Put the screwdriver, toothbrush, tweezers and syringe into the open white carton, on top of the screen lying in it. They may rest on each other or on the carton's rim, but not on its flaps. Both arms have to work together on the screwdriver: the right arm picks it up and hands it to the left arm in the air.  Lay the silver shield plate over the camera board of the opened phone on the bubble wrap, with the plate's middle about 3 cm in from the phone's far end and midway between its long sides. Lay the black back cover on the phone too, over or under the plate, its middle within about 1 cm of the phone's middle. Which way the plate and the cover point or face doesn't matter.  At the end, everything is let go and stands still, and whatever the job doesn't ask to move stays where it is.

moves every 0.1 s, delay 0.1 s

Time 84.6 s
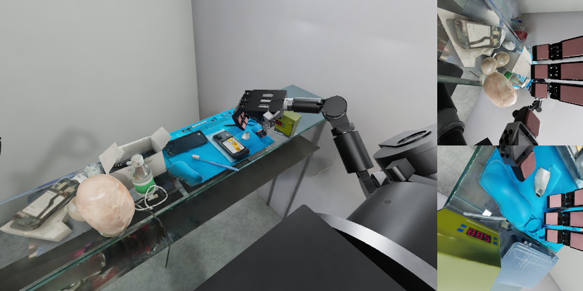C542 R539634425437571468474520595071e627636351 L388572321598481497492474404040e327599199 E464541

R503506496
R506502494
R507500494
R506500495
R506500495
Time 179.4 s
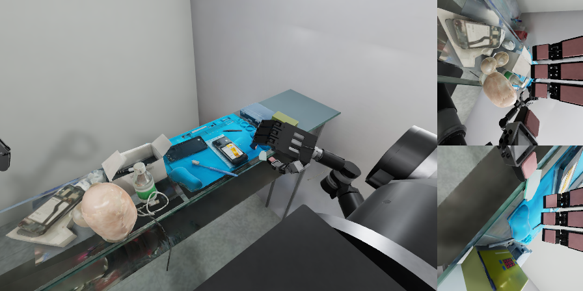C542 R546647402416549478459469586065e615654305 L386580319598481497492474404040e328605196 E464541

R496499503500498499500
R496499503
R497499503500498500500
R497499501499496499500
R496499501498494498500
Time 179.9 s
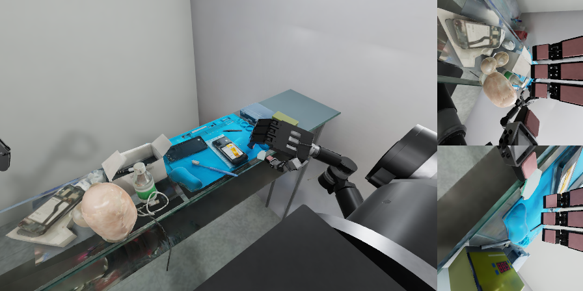C542 R544646403417549473455471584065e615654311 L386580319598481497492474404040e328605196 E464541

R497498502498494498500
R498498502499495498500
R498499501499496499500
R498499501499496499500
R498499501500497499500
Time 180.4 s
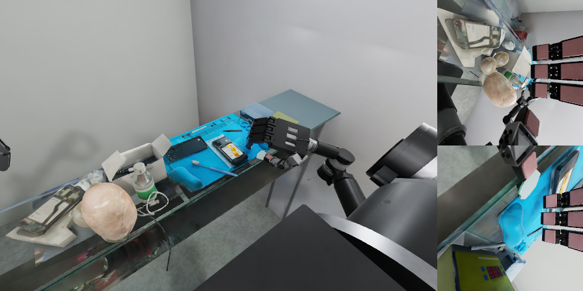C542 R543646403422551464446475580065e617652318 L386580319598481497492474404040e328605196 E464541

R498499501500497499500
R498499500499496499500
R498499501499496499500
R498499501500496499500
hold
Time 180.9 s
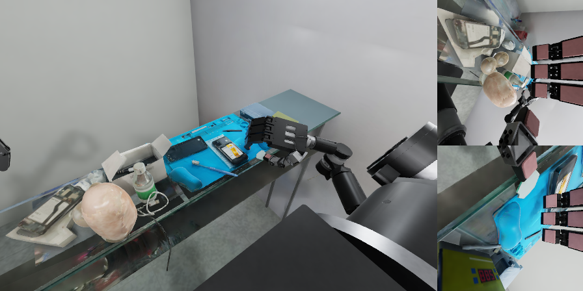C542 R542646403426552458440477577065e617651324 L386580319598481497492474404040e328605196 E464541

R498500501499497500500
R498500500499496500500
R498499501500496499500
R497499501500496499500
R498499501500497499500
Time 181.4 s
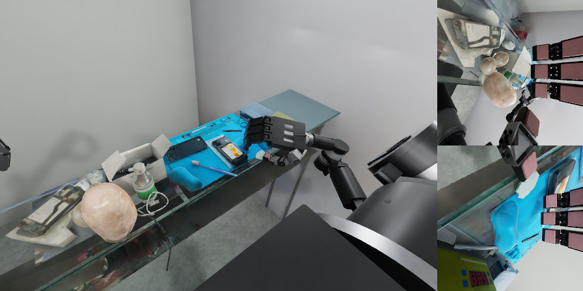C542 R541646404429552452435478573065e617649329 L386580319598481497492474404040e328605196 E464541

hold
hold
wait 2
R501500498499498502482
R502501496498497504482
R503501497499497504500
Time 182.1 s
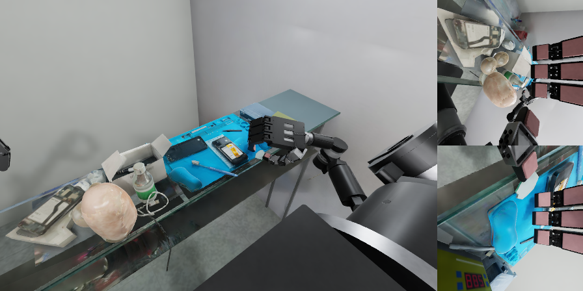C542 R541646403430551449433478570047e616649331 L386580319598481497492474404040e328605196 E464541

R502501497499497503500
R500500498498497502500
R498500498498496502500
R498500498498496502500
R498500499498497502500
